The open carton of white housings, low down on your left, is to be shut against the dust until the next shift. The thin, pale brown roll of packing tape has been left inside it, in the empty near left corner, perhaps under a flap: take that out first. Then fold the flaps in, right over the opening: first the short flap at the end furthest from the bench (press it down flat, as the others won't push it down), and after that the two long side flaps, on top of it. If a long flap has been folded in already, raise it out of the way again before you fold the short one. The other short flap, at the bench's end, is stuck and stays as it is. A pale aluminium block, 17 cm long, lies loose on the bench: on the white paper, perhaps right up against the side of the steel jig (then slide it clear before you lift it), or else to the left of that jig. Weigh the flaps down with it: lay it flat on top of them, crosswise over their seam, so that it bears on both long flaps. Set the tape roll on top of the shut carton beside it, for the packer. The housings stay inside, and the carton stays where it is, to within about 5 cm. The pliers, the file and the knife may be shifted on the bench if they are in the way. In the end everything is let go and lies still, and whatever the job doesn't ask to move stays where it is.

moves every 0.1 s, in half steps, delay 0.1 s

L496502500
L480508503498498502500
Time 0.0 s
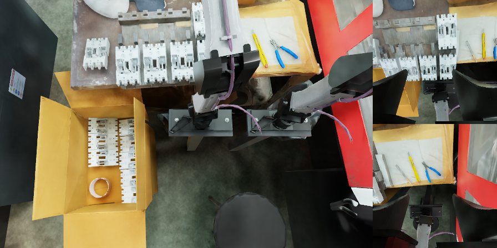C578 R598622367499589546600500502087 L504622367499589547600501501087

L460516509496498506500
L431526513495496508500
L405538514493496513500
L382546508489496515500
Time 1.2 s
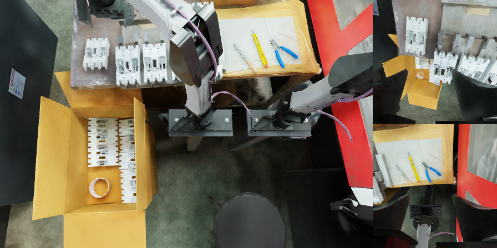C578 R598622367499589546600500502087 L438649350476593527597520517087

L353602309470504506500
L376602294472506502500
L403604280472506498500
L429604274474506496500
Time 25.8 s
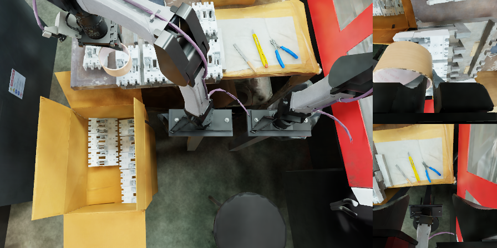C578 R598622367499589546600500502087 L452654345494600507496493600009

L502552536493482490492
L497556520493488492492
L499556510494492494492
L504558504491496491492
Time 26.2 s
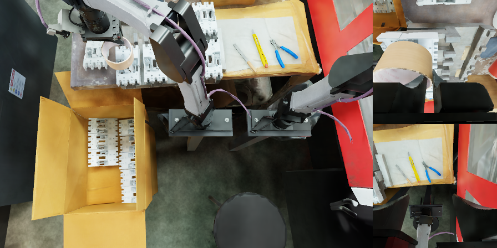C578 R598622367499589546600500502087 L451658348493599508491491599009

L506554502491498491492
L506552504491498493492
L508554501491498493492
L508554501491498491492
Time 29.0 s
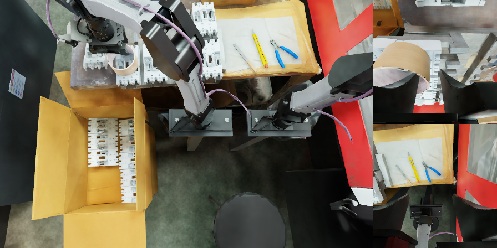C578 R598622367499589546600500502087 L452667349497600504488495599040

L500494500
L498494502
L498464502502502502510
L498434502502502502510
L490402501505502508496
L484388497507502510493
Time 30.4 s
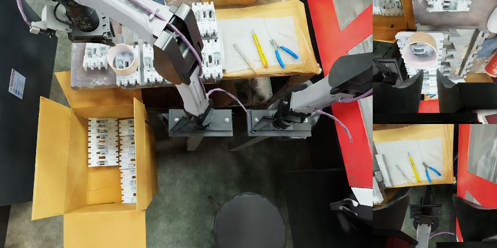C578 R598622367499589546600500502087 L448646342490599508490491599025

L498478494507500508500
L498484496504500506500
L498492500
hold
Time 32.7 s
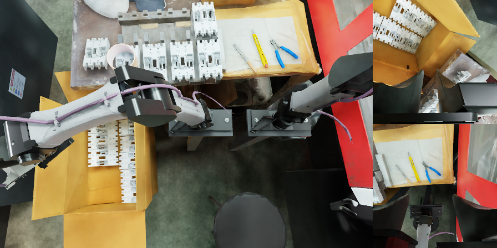C578 R598622367499589546600500502087 L413670268465592516432463564025

L568616317526460506500
L591616326525460508500
L610614340525462510500
L625610357523462513500
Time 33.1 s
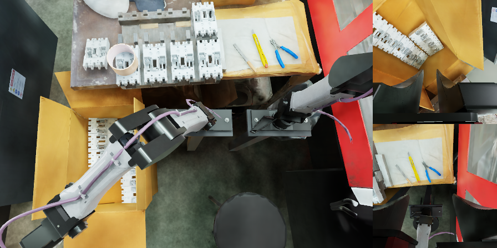C578 R598622367499589546600500502087 L428686226451587508420452537025

L632606377521464515500
L638600399521466515500
L639596421519470515500
L634590441517472517500
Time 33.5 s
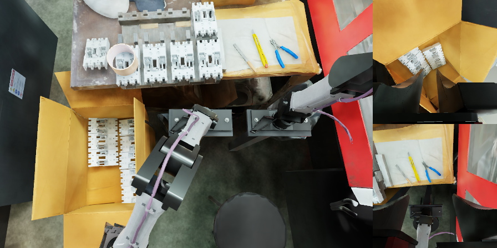C578 R598622367499589546600500502087 L452698201442582496419444515025

L626584460513474517500
L613576477513478515500
L596568494513482515500
L574562505513488513500
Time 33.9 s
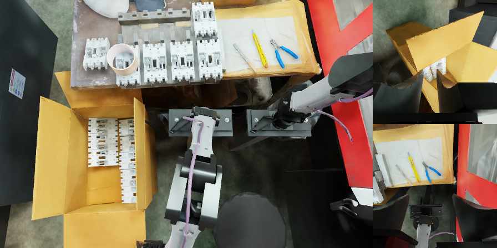C578 R598622367499589546600500502087 L471704191439578486421438504025

L553556517513492511500
L528548526513496509500
L508540534514500507500
L496536536514504507500
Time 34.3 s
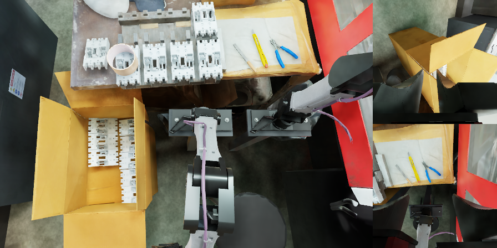C578 R598622367499589546600500502087 L479707188437575482423436500025

L492534535514504505500
L494536534514504505500
L494536534514502503500
L494534534514502503500
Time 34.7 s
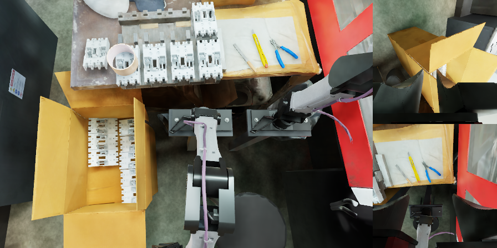C578 R598622367499589546600500502087 L479708189436575483424435500025

L496530530512502503500
L495516518508502501500
L497506508
hold
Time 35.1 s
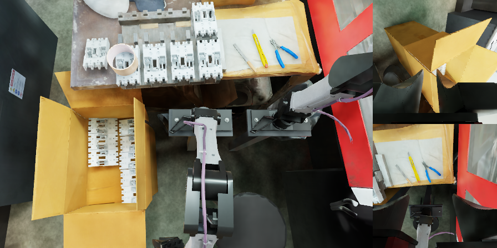C578 R598622367499589546600500502087 L478711192435575487425434497025

hold
hold
hold
hold
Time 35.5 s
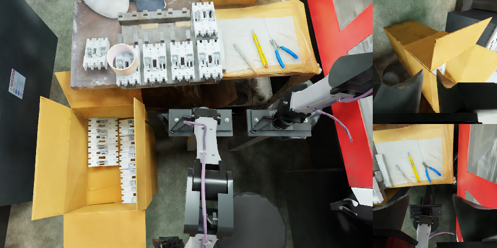C578 R598622367499589546600500502087 L478711193435575487425434497025

hold
L498530498498500506485
L498558498499500510485
L494582504501500514492
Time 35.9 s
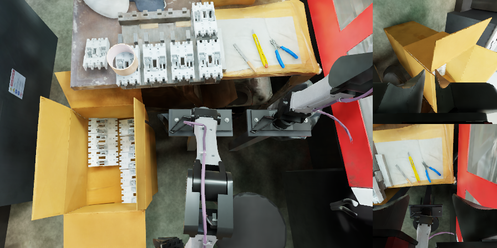C578 R598622367499589546600500502087 L478715191434573486426433499010

L499564510505500510500
L488556505503498512490
L477552491499498516490
L471556492501498518500
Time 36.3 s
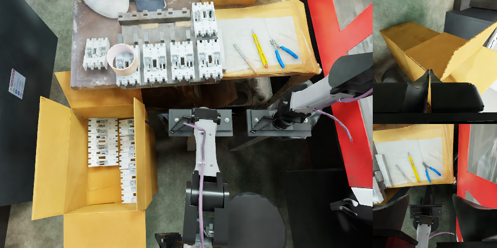C578 R598622367499589546600500502087 L476729193429569487431428499000

L449550493505500518500
L432530478501500518500
L426508471499500516500
L435468480501502514500
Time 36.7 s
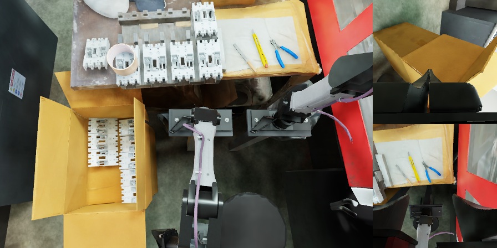C578 R598622367499589546600500502087 L468737193424564489436423498000

L451436491505502510500
L472406500502502506500
L482378503498504504500
L487362515492506501500
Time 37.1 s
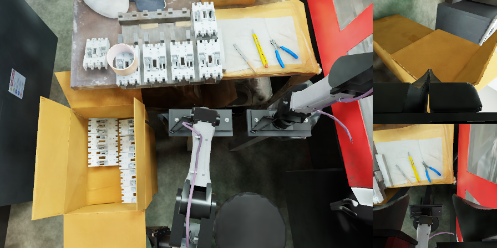C578 R598622367499589546600500502087 L465732198423564496436423492000

L488368533492508497500
L473380550493508488500
L456386555493506480500
L438392556492504474500
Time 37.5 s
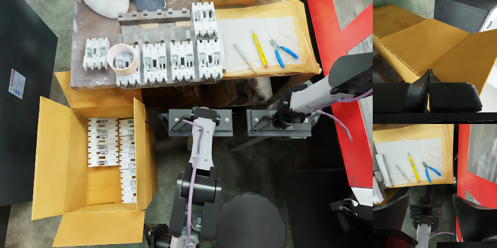C578 R598622367499589546600500502087 L463714206426568499432427494000

L430396557492500468500
L439432554494494466500
L449466553496490466500
L461490551498488468500
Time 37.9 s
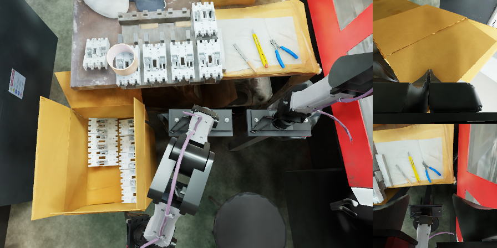C578 R598622367499589546600500502087 L450702218436577502423436500000

L463506551498488468500
L461508549496488470500
L461508543494488472500
L460516537492488474500
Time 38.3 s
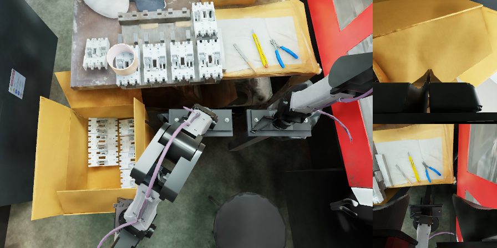C578 R598622367499589546600500502087 L442707231451587505413451499000

L460524531490486477500
L464532528491486479500
L472550530493488478500
L480570531497488478500
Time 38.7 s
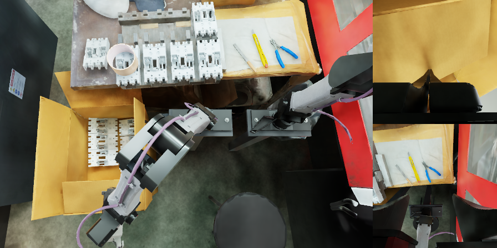C578 R598622367499589546600500502087 L435711237457590502410457500000

L490572527497488480500
L497570516497488484500
L498568506495490488500
L502552498495490492500
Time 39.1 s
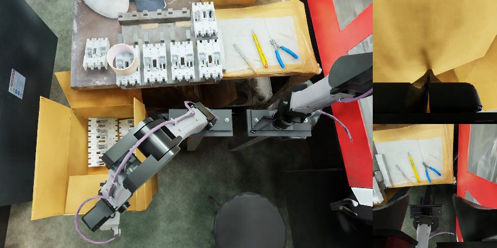C578 R598622367499589546600500502087 L433722241462593502407462498000

L506534500495492492500
L504518496496494494500
L506520498496494494500
L498490500496494494515
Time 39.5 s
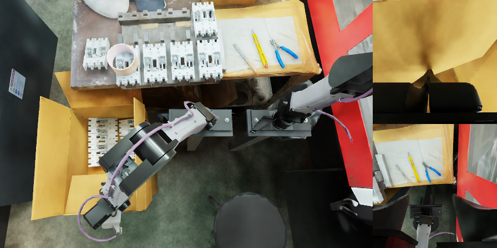C578 R598622367499589546600500502087 L433724241462593502407463497001

L492458505496494494515
L486430505494494494527
L478406497490496497516
L468412478484494505509
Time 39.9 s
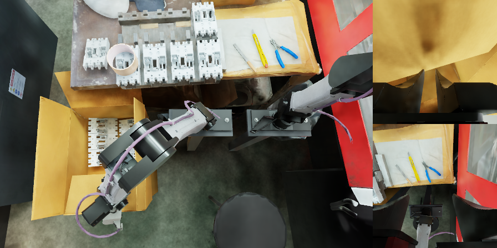C578 R598622367499589546600500502087 L434719247468595507405469496029

L464434466481494509500
L476458470484494507500
L482470475486494503500
L482470475488494503500
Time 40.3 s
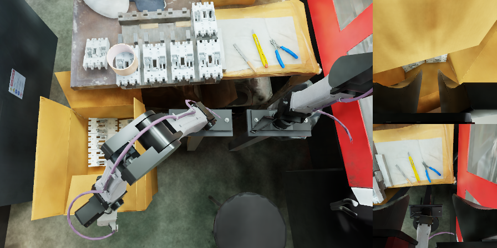C578 R598622367499589546600500502087 L433716246467594505406467496030

L482470475488494505500
L482470477488496505500
L485476485490498505500
L489488491
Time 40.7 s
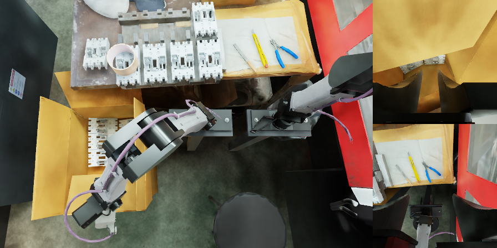C578 R598622367499589546600500502087 L431712243465594500406466496030

L498498496
hold
hold
hold
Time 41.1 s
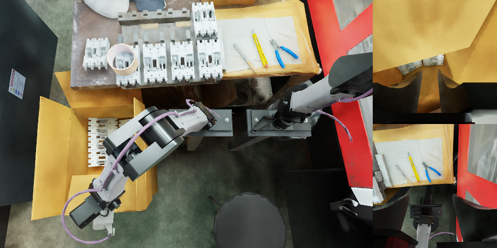C578 R598622367499589546600500502087 L431712243465594499406465496030

hold
hold
L479468519500502502520
L456434539498504504520
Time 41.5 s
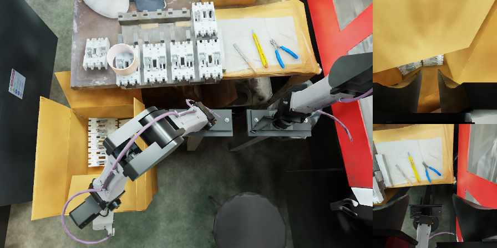C578 R598622367499589546600500502087 L430710244466594500406466496044

L433402552497504508529
L421388551495502512518
L416396536497498508521
L414408526498496504511
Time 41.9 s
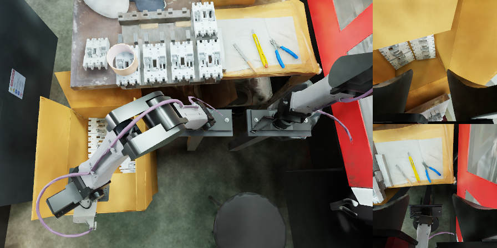C578 R598622367499589546600500502087 L418694252461592499408461501072

L402422510500496502511
L398438503500496500505
L406480498504496496505
L418512499505496492500
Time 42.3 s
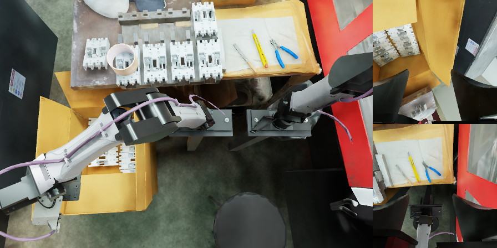C578 R598622367499589546600500502087 L400676252456590496410456502083

L430526501505496490500
L430542501503496490500
L428552501503498492500
L444558502503498492500
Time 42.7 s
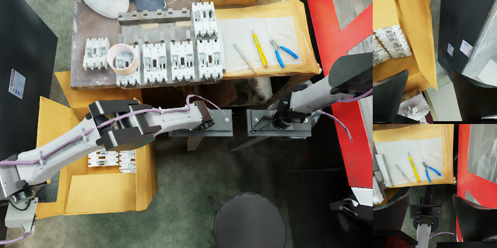C578 R598622367499589546600500502087 L386676251456590496410456501084

L474584504503498490500
L496602504503498490500
L506618504503498490500
L523640511507498484500
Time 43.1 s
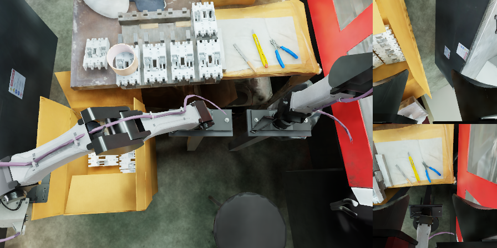C578 R598622367499589546600500502087 L380685250453588495412453501084

L557618514509498477500
L587590514508500471500
L601556511506500474500
L594520500503500482494
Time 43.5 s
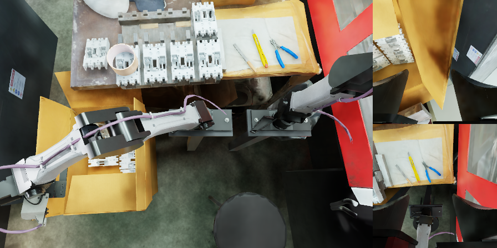C578 R598622367499589546600500502087 L390700254465594499406465499084

L593508488499500486494
L591518480499500484500
L593544482499500482500
L589560486501502482500
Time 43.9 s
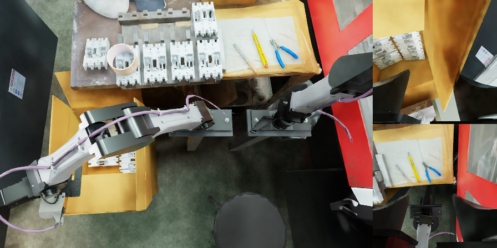C578 R598622367499589546600500502087 L402700253470595499405470498079

L587566488501502482500
L583568486501502486500
L579568483499502488500
L573564485499502490500
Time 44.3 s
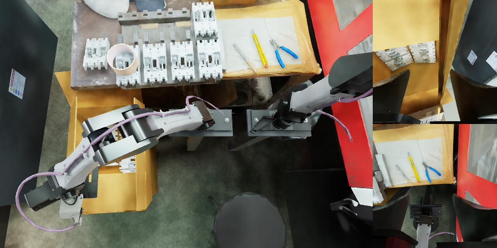C578 R598622367499589546600500502087 L413711251475597499403475498079

L583534483501502488494
L595510482501502486494
L583492481501502488500
L588454472501500484494
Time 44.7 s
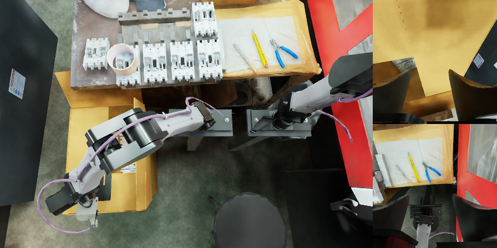C578 R598622367499589546600500502087 L425713247480598500402480497072

L598430469503500478494
L606410459500500474492
L599402447496500476495
L587422452495502484495
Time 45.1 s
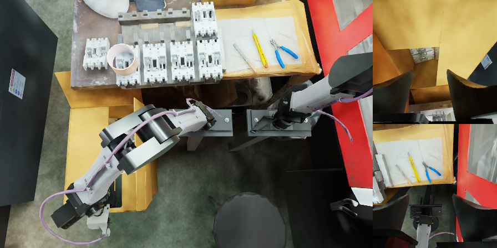C578 R598622367499589546600500502087 L440700244494600503400494495063

L584446464495502490500
L589464478497504490500
L574482493501504490500
L579516507503504490500
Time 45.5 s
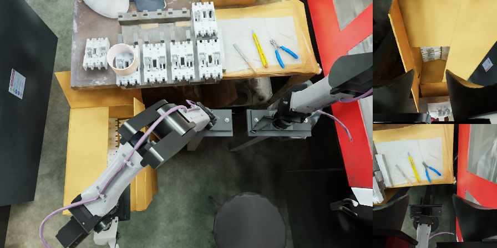C578 R598622367499589546600500502087 L450690237495600499400495494061

L585544512505504492500
L579548515505504492500
L555560510505504492500
L529574508504504494500
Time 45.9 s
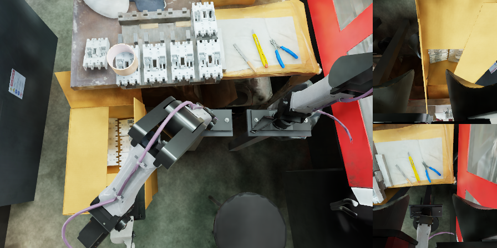C578 R598622367499589546600500502087 L458697237496600498400495495061

L521574513506504494500
L507584520511502489500
L489590523513502487500
L473592520511500489500
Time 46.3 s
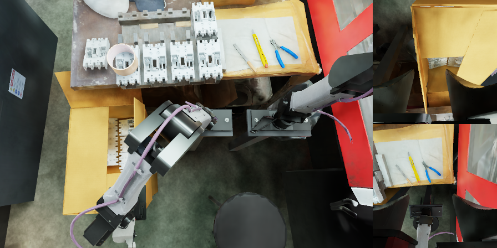C578 R598622367499589546600500502087 L456707237496600498400496496061

L473568516509500491500
L460556509506498496500
L450556503504498496500
L448560505504498496500
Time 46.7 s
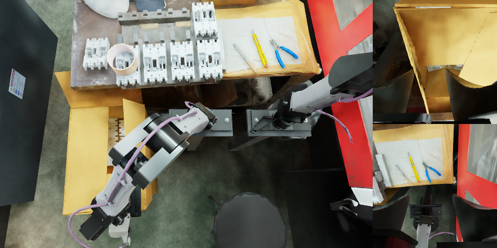C578 R598622367499589546600500502087 L449713237497600499400497496061

L443528520506508494500
L436492530506516494500
L430446539504528496500
L435422544502536496500
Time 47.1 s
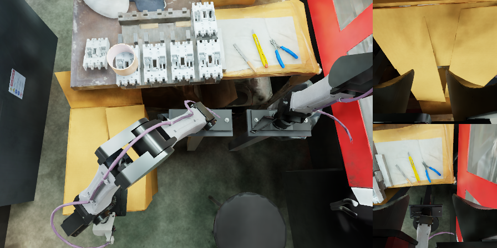C578 R598622367499589546600500502087 L437710239497600499400497505061

L466452532504526496500
L485480513500516498500
L504500506502506496500
L510504505504504496500
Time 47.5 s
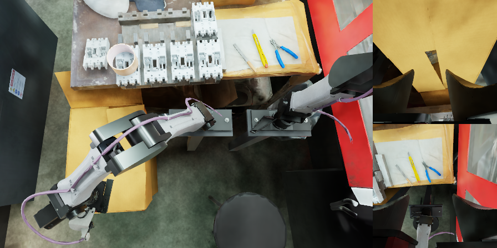C578 R598622367499589546600500502087 L431704243497600500401497515061

L510504501
L508504501
L506504502
L504504502
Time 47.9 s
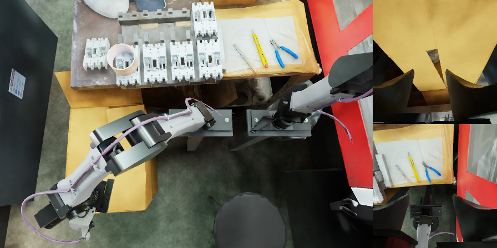C578 R598622367499589546600500502087 L432704244498600501401498516061

L504506502
L502504502
L502504502
L502504502
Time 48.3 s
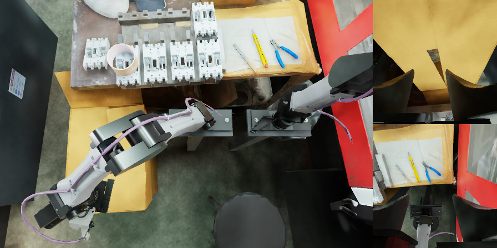C578 R598622367499589546600500502087 L432704244499600501401498517061

L502504500
L500504500
L500504502
L500504500
L502506502
L502506502
L502504502
L502504502
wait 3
L507474522500516500494
L515446541500532498494
L520420555498546500491
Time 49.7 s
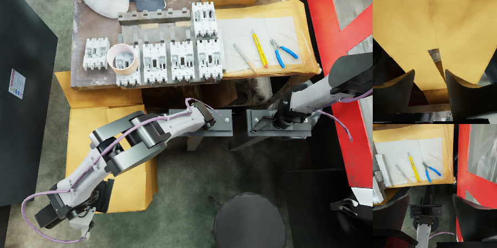C578 R598622367499589546600500502087 L434703245502600503402501521056

L512398561494554506494
L508390560495558508492
L514396559494560506495
L516404559496560506492
